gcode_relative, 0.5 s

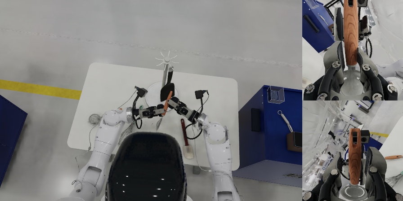R 505 -71 340, 49 86 12, 48 -15 -87, 42. L 470 -40 313, 11 -96 25, -48 17 86, 21. Camera 78 -8 1292, 41 3 -91, 7 -100 0

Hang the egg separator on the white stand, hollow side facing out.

T1 G91 G1 X2.3 Y3.0 Z0.4 A-0.2 B-0.1 C0.2 S0.0
T2 G91 G1 X-0.1 Y0.0 Z-0.4 A0.0 B0.0 C0.0 S0.0
